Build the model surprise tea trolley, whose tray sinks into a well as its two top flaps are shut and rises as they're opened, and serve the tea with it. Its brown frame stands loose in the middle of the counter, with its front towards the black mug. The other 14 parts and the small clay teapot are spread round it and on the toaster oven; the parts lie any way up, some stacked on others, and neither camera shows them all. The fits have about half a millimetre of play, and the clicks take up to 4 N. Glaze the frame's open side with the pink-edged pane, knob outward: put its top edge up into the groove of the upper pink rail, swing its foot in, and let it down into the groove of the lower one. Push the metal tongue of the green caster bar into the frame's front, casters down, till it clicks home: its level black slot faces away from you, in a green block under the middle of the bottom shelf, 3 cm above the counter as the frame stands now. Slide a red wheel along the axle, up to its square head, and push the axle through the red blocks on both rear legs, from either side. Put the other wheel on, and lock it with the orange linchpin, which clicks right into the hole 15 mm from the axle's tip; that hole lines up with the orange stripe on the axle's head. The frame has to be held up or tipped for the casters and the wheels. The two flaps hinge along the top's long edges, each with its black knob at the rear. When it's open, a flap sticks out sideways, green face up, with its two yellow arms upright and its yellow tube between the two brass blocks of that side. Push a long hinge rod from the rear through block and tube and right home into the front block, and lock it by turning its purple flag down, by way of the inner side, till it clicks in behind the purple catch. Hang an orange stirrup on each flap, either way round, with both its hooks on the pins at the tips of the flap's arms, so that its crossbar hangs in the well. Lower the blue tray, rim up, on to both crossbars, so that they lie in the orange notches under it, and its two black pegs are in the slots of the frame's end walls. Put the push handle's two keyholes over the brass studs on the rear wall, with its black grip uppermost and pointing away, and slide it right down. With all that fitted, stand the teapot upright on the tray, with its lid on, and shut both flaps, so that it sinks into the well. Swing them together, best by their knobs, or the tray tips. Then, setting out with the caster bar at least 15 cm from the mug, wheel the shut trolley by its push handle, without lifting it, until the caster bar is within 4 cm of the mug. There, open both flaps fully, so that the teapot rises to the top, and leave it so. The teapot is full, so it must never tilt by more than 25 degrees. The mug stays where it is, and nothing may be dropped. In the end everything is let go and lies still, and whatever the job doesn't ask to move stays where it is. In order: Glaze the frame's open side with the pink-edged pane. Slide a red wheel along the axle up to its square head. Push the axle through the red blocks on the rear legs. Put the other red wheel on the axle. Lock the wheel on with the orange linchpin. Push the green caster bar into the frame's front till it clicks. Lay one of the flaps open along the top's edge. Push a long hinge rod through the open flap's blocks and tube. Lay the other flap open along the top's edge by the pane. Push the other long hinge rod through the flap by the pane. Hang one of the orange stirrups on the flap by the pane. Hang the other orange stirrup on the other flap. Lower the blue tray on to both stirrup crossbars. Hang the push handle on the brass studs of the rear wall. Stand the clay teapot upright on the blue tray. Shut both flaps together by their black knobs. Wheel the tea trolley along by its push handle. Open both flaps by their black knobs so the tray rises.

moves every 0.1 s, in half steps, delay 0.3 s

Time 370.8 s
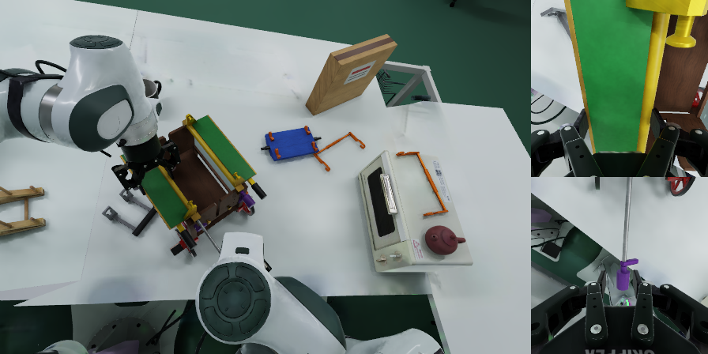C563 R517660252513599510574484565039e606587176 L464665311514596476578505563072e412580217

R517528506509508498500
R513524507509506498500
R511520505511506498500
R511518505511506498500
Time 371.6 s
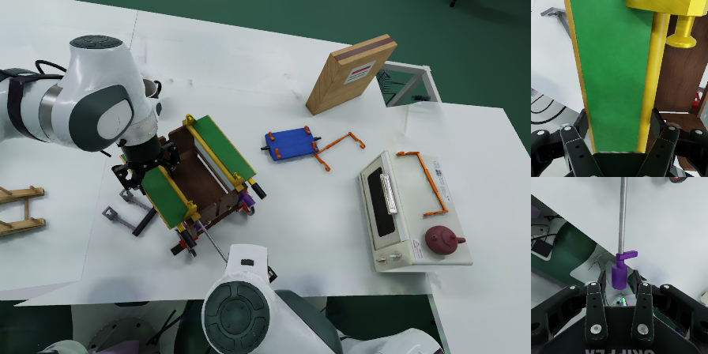C563 R522668251517598511574480564039e607589173 L464665311514596476578505563072e412580217

R505500505508506500500
R505500505508506500500
R505500505508506500500
R505500505508506500500
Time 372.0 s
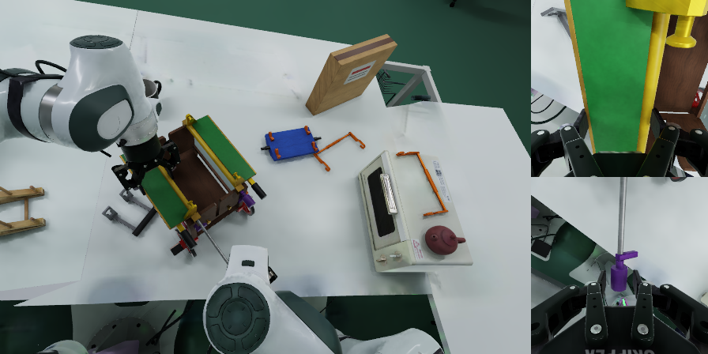C563 R523668251517598511574480564039e608589172 L464665311514596476577505563072e412580217

R503500503506504499500
R503500503
hold
hold
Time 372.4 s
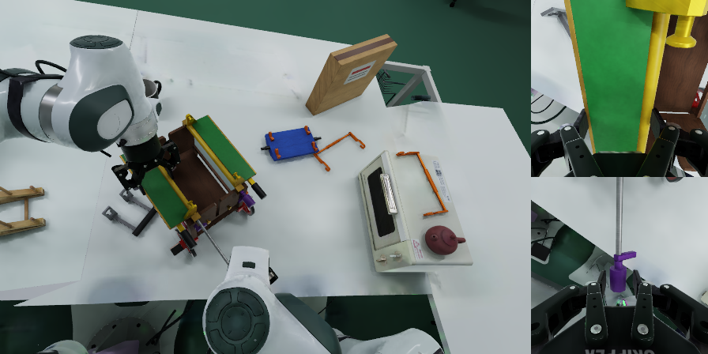C563 R523669251517597514576478562039e608589172 L464665311514596476577505563072e412580217

hold
hold
hold
R500500502498500500460
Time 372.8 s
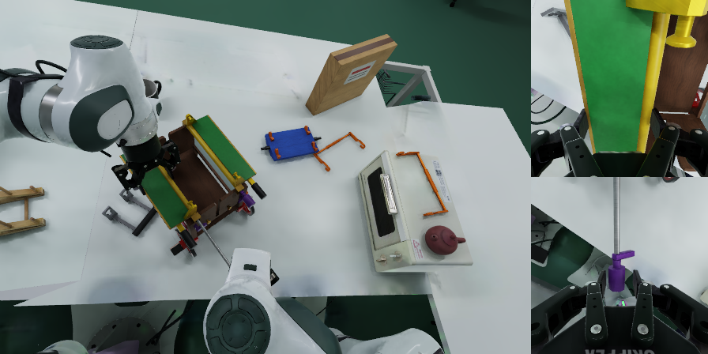C563 R523669251517597515576477561039e608590171 L464665311513596476577505563072e412580217

R500500502498500500460
R500500500498500500461
R498500500498500500477
R498500500498498500478
R498500500498498500478
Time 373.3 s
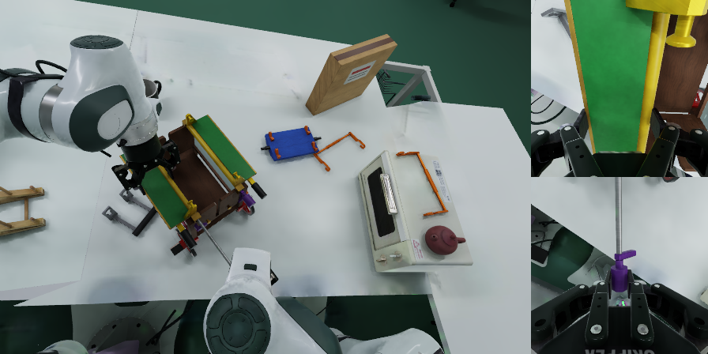C563 R523668251517597515576477561022e608590171 L464665311513596476577505563072e412580217

R498500500498498500478
hold
hold
hold
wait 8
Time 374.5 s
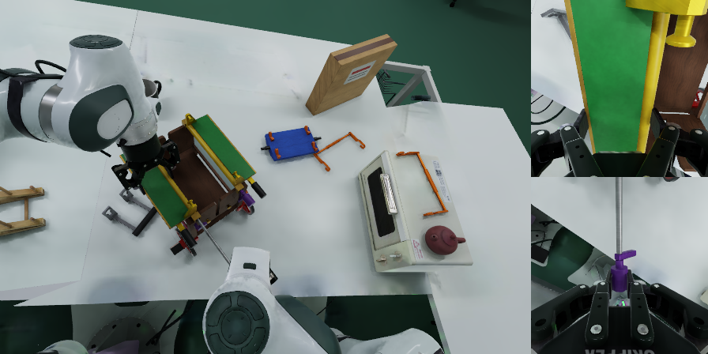C563 R523669251518597515576477561021e608589171 L464665311514596476577505563072e412580217

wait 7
R485498519 L499500498
R468496540500502498490 L497500497
R453496559501502496490 L497500497
R439496574 L497500495
R431498582503502497490 L497498495
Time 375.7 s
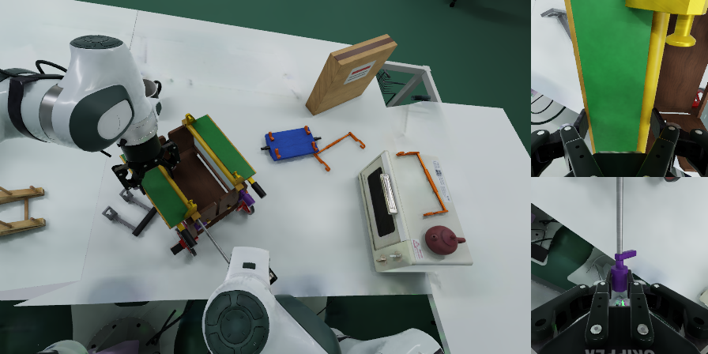C563 R523668252518597514575477562021e606588173 L464666311513596476577505563072e412580217

R429500584 L497496493
R427502583505504497490 L497496493
R427502581506504499490 L496496491
R425502581508506500490 L496496491
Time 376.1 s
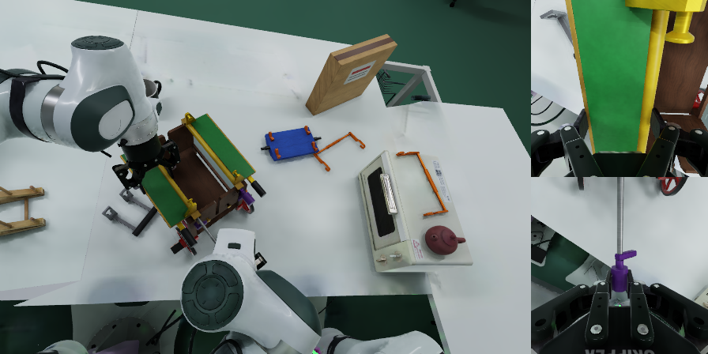C563 R516667261520597513574476563021e599585182 L464666312513596476577505563072e412580217

R426502579508506500490 L496496491
R442502560508506500490 L496496491
R449502552506506501490 L496496491
R454500547506508501490 L496496491
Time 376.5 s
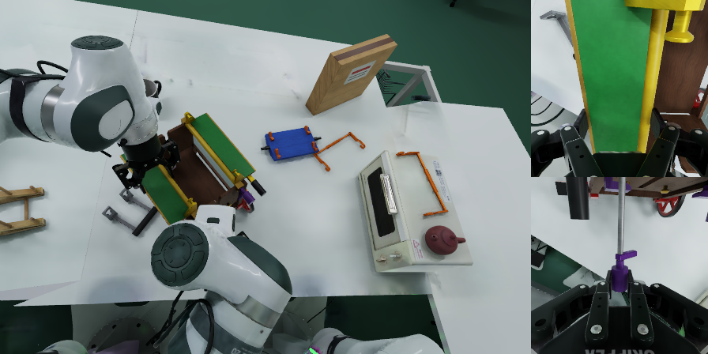C563 R508668272522596515572474564021e591582195 L464666312513596477577505564072e412580217

R464500532506508501490 L498496491
R468500529506508501490 L498496491
R472500524506508501490 L498496491
R472500524506508501490 L498496491
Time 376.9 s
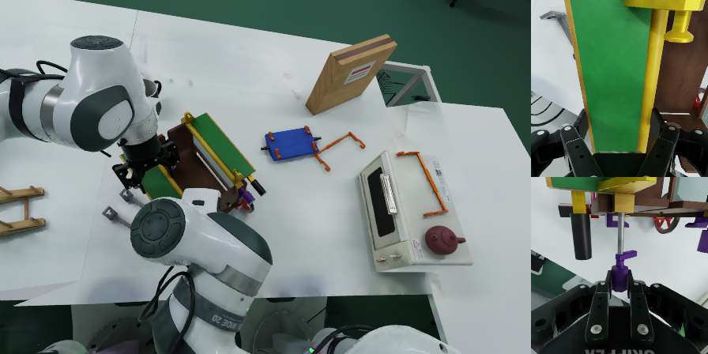C563 R503668278522596515572473564021e588582203 L464666312513596477577505564072e412580217

R474500525506506501490 L498496491
R476500521506506501490 L498498491
R479498520506506501490 L500498490
R479498520508506502490 L503498488
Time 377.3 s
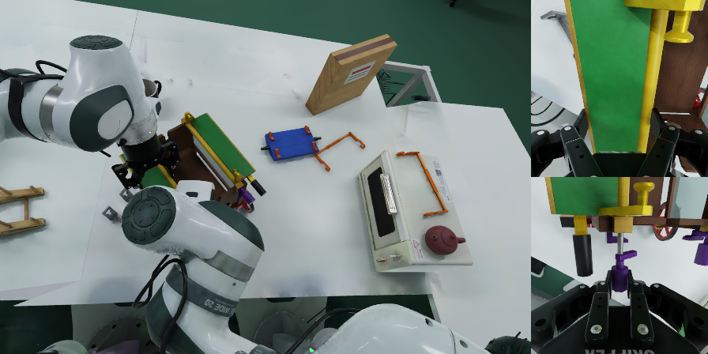C563 R500668281522596515573473563021e586582209 L464666312513596477577505564072e412580217

R479496520508506502490 L505498487
R481496518508506502490 L505498489
R484494517508506502490 L507498487
R484492517508506502490 L510498486496502499490
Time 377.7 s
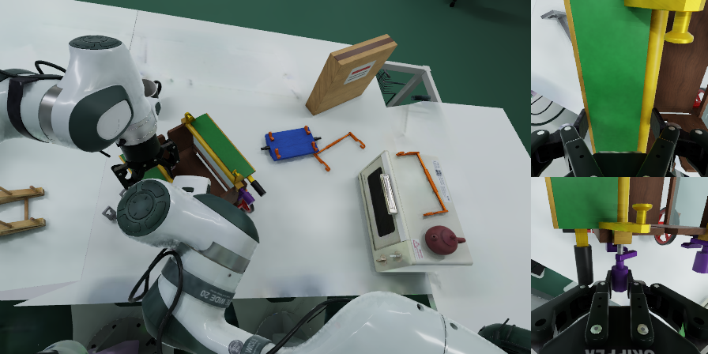C563 R498668283522596515573474564021e585582212 L463666312514596476577505564072e412580217

R484492517509506504490 L510498484
R484492517509506504490 L512498484
R486492515509506504490 L510498486
R489492514509506504490 L510498486
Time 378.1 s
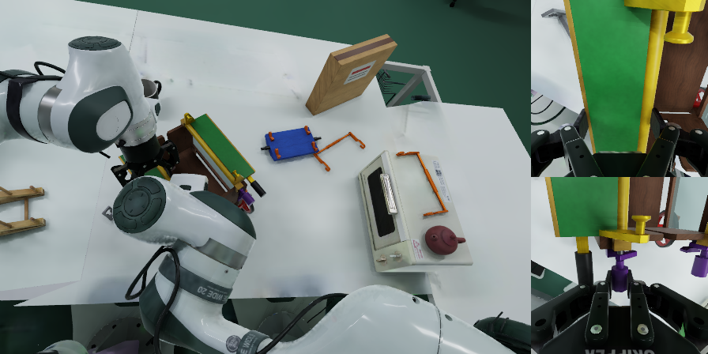C563 R497668284522596515572474564021e584582213 L464666311514596476577505564073e412580217

R489492514510506502490 L509498488
R489492514510506502490 L509498488
R489492514510506502490 L509498488
R491492512507506504490 L509498490
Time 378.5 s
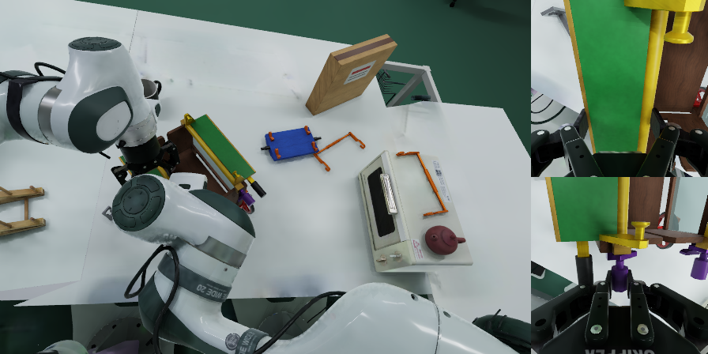C563 R497668284522596515572474564021e584582214 L464666310514596476577505564073e412580217

R491492512507506504490 L509498490
R491492512505506505490 L509498490
R490492514505506503490 L509498490
R490492514505504503490 L509498490
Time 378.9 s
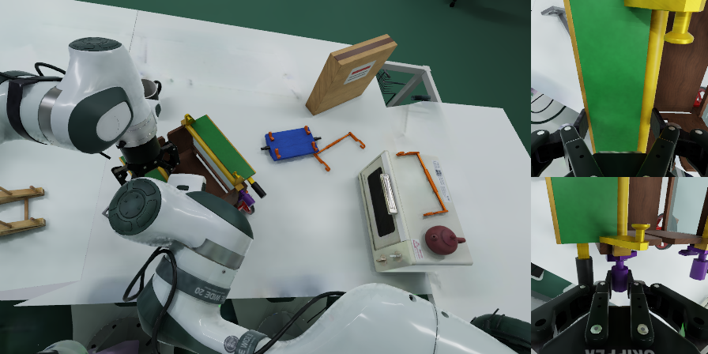C563 R496668284523596516573473563022e584582214 L464666310514596475577505563073e412580216

R490492514505504503490 L509498490
R490492514505504505490 L509498490
R490492514505504505490 L509498490
R490492514505504505490 L509498490
R490492514505504505490 L509498490
R495496513500504508490 L506498493
R497500512496502509490 L503498495500500500490
R496502509487502520490 L503498495
R496502509480500530490 L503498495
R496502509475500537490 L503498495
R496502509476498540490 L503498495
R496502507476500540490 L505498495
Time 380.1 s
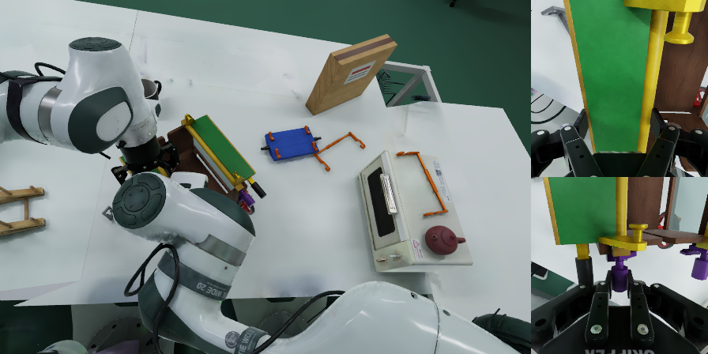C563 R496668284520597512575477563021e584582214 L464666310514596475577505563072e412580216

R496502507478500542490 L506498493
R497502505478500542490 L506498493
R495500505478500542490 L506498493
R495500505478502542490 L506498493
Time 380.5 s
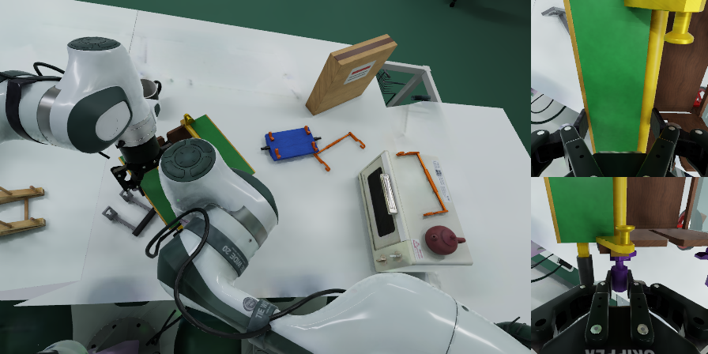C563 R496668284504600496577499564021e586582213 L463666310514596476577505563072e412580216

R495500505478502542490 L506498493
R495500505478502542490 L506498493
R495500505478502542490 L506498493
R495500505478504540490 L506498493
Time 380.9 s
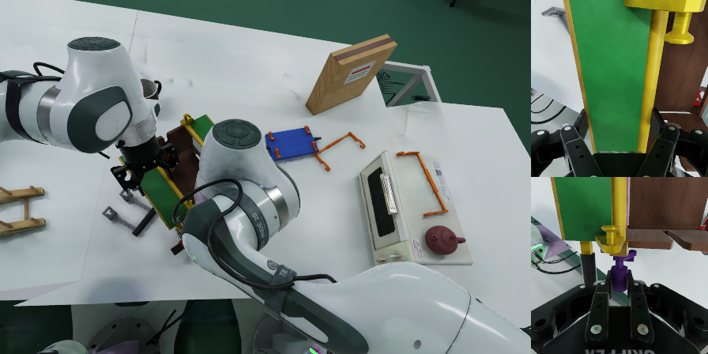C563 R495667283487597482575522562021e588582212 L463666310514596476577505563072e412580216

R495500505478504540490 L506498493
R495498505476504540490 L506498493
R495498505474504541490 L506498493
R495498505472504541490 L506498493
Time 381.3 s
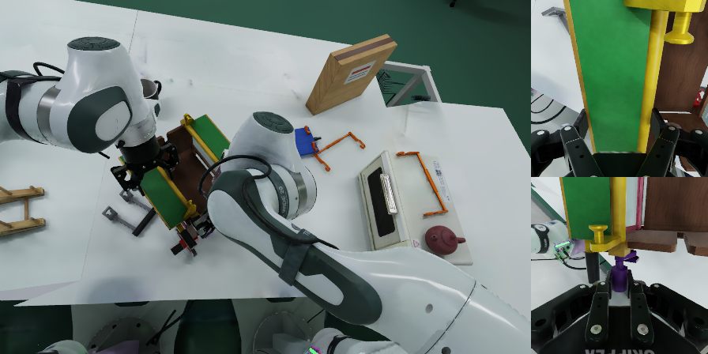C563 R495667283470590469569543558021e589581213 L463666310514596476577505563072e412580216

R495498505472504541490 L506498493
R495498505472504541490 L506498493
R495498505472504541490 L506498493
R495498505480504530490 L506498493
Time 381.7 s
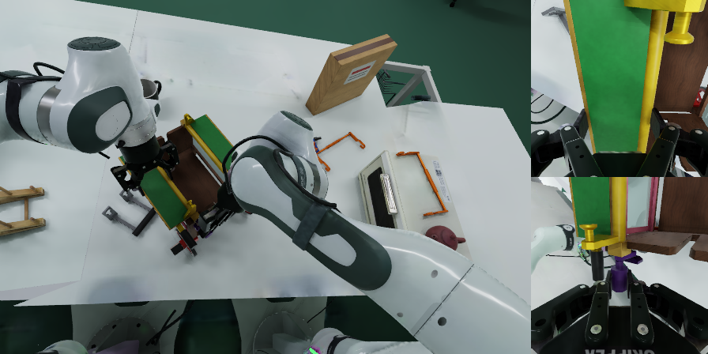C563 R494667283455579458560562550021e590582216 L463666310514596476577505563072e412580216

R495498505489504520490 L506498493
R494498507495504511490 L506498493
R494500507498504510490 L506498493
R494500507498504510490 L506498493
